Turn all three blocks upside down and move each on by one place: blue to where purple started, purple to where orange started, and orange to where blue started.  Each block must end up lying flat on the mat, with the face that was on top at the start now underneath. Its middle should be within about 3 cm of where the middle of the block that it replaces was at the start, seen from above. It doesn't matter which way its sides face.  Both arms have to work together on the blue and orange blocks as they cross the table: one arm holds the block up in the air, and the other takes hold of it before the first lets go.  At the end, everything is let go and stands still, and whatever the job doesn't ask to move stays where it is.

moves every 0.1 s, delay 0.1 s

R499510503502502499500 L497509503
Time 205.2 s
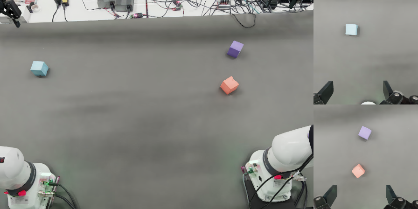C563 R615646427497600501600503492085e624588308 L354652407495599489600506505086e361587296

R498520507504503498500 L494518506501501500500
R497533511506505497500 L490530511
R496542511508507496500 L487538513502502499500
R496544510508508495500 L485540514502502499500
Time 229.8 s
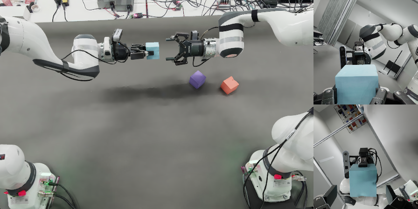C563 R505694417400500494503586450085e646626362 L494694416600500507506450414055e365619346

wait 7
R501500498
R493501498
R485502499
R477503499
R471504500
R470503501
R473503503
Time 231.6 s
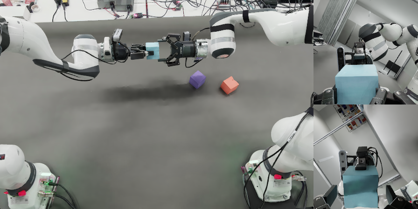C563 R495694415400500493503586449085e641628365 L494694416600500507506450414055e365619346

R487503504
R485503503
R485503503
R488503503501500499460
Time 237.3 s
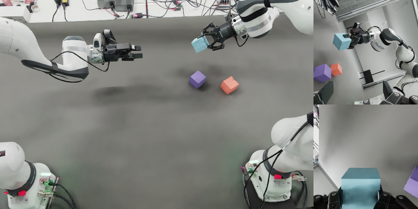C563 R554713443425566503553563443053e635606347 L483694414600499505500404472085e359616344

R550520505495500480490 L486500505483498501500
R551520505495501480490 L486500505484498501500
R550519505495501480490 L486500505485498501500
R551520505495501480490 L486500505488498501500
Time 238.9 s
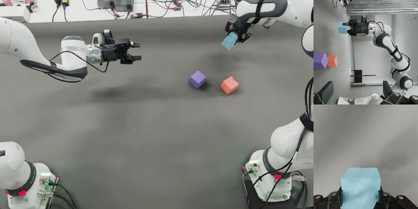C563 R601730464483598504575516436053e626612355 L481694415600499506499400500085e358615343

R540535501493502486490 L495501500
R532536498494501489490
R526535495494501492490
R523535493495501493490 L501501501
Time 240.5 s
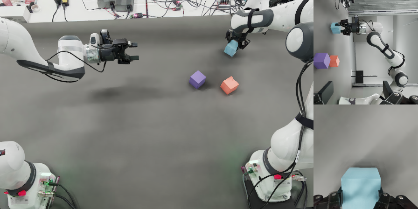C563 R609748467495600501575504434053e624623364 L479694415600501506501400500085e357614342

R518513492497500495490 L502500501
R518514492497500495490 L502500502
R518514491497500495490 L501499502
R518514491497500495490 L501499503
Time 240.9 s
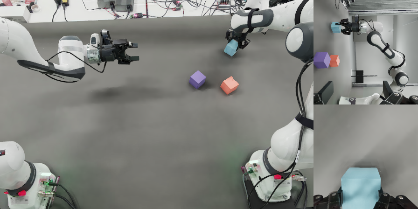C563 R609748467495600501575505434053e624623364 L479694414600501506501400500085e357614342

R518514491497500495490 L501499503
R518514491497500495490 L501499503
R518514491497500495490 L501499503
R516512492497500496490 L501499503
R510508494498500498490 L501499503
R506504495 L501499502
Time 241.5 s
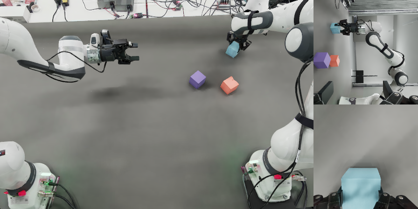C563 R612751466499600500575501434053e624624365 L479694415600501506501400500085e358614342

R506503496 L500499502
R506503496
R506503496
R506503496
R506503496
R505503496
R505503496
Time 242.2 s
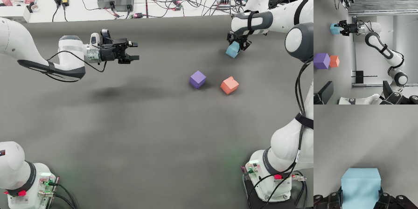C563 R612751466499600500575501434053e624624365 L479694415600501506501400500085e358614342

R504503496
R503503496
R501503496
R500503496
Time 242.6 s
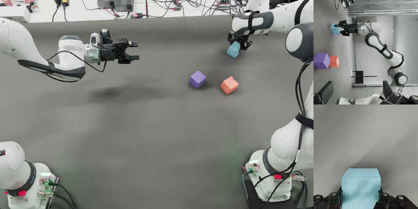C563 R614751466499600500575501434053e625624365 L479694415600501507501400500085e358614342

R500503496
R499502496
R499502496
R499503496
R499502496
R499502496
R499502496
R499503496499500500532
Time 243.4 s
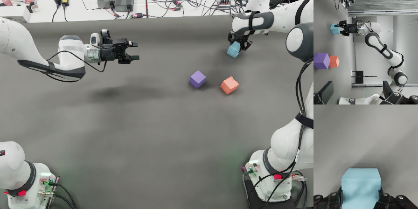C563 R614751466499600500575501434053e625624365 L479694415600501507501400500085e358614342

R499503496499500500532
R499503496499500500532
R499502498499501500525
R496486503501501500514
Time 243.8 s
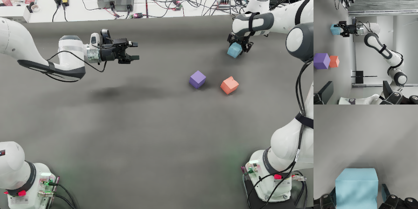C563 R615753464500600498575499434077e625624365 L479694415600501507501400500085e358614342

R494471506
R492450503
R491431499
R485426481502503501500
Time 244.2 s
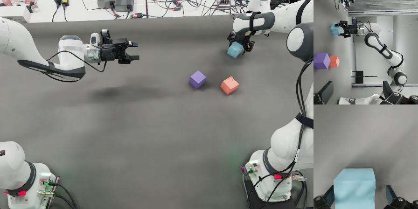C563 R616750465500600498575498434085e626622364 L479694415600501507501400500085e358614342

R479429463502505501500
R475446449501506501500
R474461442501506502500
R474471443501506502500
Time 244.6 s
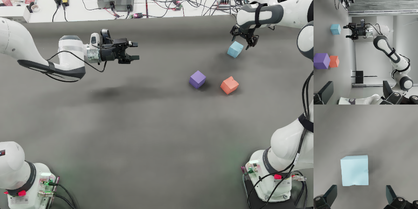C563 R613734457502600498572497431085e625612355 L479694415600501507501400500085e358614342

R474478446502507502500
R474481449503507503500
R473483451504507503500
R473484451505507503500
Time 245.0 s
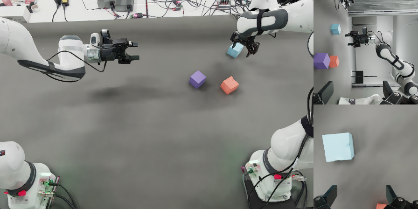C563 R610731442503600496569495427085e623603344 L479694415600501507501400500085e358614342

R473484451505508504500
R473485451505508504500
R473486451504508504500
R474488452504508504500
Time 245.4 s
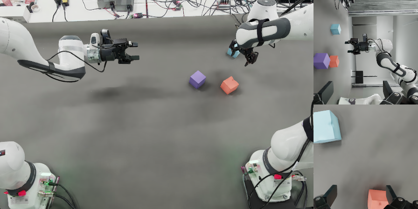C563 R606732427504600496564495424085e622597335 L479694415600501507501400500085e358614342

R474490453504508504500
R475495458505507504500
R478498465505507504500
R480499472505506504500
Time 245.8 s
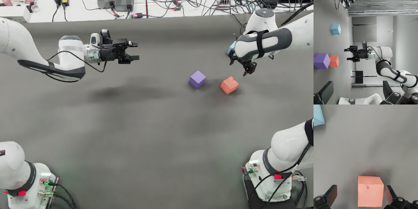C563 R602733413504600496560494420085e620593327 L479694415600501507501400500085e358614342

R482498479504505504500
R484496484504505504500
R485493490504504504500
R486493495505504504500
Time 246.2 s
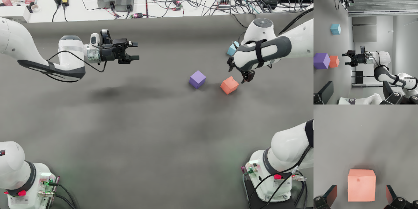C563 R601737406504600496558494418085e620592324 L479694415600501507501400500085e358614342

R487493498505503504500
R487495499505503504500
R487496500504503504500
R487498501504503504500
